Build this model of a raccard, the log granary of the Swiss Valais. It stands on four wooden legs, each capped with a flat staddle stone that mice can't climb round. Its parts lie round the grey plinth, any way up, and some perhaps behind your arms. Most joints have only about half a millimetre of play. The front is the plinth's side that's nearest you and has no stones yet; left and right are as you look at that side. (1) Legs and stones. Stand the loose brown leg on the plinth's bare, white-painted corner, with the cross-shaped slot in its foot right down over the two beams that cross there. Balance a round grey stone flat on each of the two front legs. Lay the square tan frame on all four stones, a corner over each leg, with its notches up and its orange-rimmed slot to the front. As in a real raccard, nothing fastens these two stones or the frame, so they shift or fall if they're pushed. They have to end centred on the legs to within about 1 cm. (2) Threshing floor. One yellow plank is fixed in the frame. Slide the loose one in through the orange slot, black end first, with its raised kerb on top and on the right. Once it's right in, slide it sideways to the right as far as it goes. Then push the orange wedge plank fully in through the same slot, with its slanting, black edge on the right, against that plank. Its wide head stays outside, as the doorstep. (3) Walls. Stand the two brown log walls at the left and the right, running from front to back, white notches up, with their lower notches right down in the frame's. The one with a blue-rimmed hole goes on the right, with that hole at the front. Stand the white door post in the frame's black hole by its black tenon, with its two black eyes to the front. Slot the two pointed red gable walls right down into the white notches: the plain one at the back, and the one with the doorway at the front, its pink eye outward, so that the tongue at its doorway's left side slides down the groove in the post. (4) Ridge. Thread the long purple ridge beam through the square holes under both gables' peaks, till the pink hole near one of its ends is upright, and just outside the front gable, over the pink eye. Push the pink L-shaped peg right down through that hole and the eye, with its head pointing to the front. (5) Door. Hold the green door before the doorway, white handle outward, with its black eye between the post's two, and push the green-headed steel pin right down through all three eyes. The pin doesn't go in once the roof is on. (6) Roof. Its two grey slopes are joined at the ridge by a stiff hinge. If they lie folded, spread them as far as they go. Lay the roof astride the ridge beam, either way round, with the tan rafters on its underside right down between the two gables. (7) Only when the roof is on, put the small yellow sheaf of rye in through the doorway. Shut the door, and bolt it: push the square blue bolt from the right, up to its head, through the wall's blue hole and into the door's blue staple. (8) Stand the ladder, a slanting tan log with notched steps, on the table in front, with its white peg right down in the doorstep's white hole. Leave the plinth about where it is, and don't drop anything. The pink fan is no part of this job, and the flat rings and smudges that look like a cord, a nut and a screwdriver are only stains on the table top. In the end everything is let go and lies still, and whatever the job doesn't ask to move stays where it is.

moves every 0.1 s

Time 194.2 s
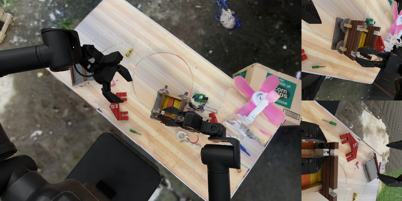C581 R516714265425561525531499595038e556672160 L479699285554574460473470408108e370632282

R500500500500500500520
R500500500500500500509
hold
hold
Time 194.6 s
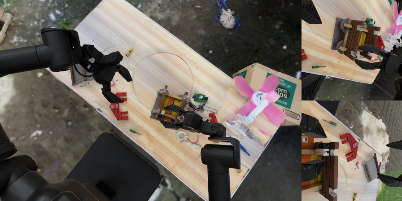C581 R516714264425561525531499595052e556671160 L479699285554574460473470408108e370632282

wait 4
R502497500
R503494499
R507487498
R509482498
R512476498
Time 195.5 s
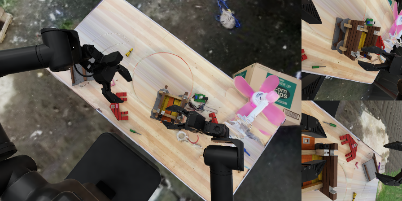C581 R519710263425561525531499595053e557670159 L479699285554574460473470408108e370632282

R513474497
R520475495500503499500
R525478492499506498500
R530487486497510495473
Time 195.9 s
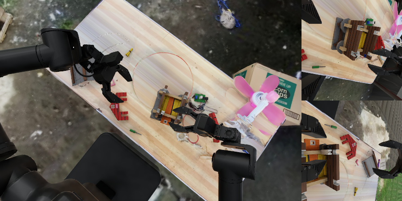C581 R525702261427562527535500594053e560666156 L479699285554574460473470408108e370632282

R531494482496512492473
R520497486497508494480
R514496485496507493492
R515495480494510489500
